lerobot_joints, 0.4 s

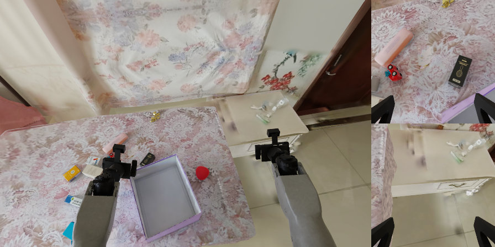R joints 7 -9 0 97 1 -40 1, 587 -295 196, 77 -9 -64, 2 -99 16, 89. L joints -17 14 6 -104 3 40 8, 508 349 192, 74 3 -67, -7 -99 -12, 89. Torso joints -65. Base. Camera 158 61 936, 60 2 -80, 2 -100 -2
{"right_j1.pos": 6.6, "right_j2.pos": -8.9, "right_j3.pos": -0.3, "right_j4.pos": 96.8, "right_j5.pos": 1.1, "right_j6.pos": -40.1, "right_j7.pos": 0.7, "right_grip.pos": 99, "left_j1.pos": -17.1, "left_j2.pos": 14.0, "left_j3.pos": 6.2, "left_j4.pos": -104.3, "left_j5.pos": 2.8, "left_j6.pos": 39.5, "left_j7.pos": 7.9, "left_grip.pos": 99, "t1.pos": -65.0, "forward.pos": 0.0, "left.pos": 0.0, "turn_left.pos": 0.0}

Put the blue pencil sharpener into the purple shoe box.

{"right_j1.pos": 6.6, "right_j2.pos": -8.9, "right_j3.pos": -0.3, "right_j4.pos": 96.8, "right_j5.pos": 1.1, "right_j6.pos": -40.1, "right_j7.pos": 0.7, "right_grip.pos": 99, "left_j1.pos": -23.3, "left_j2.pos": 18.4, "left_j3.pos": 10.3, "left_j4.pos": -107.0, "left_j5.pos": 5.3, "left_j6.pos": 38.4, "left_j7.pos": 13.5, "left_grip.pos": 99, "t1.pos": -65.0, "forward.pos": -0.1, "left.pos": 0.2, "turn_left.pos": 0.0}
